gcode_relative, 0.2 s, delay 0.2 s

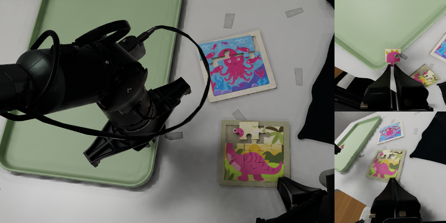R 155 -69 15, 66 46 -59, 29 -89 -36, 0. L 210 131 67, 1 0 -100, 66 -75 1, 6. Camera 1 0 709, 36 15 -92, 6 -99 -14

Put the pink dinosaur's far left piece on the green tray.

T1 G91 G1 X0.5 Y0.8 Z0.0
T2 G91 G1 X-1.8 Y31.6 Z-15.3 A0.1 B-0.1 C13.2 S1.7
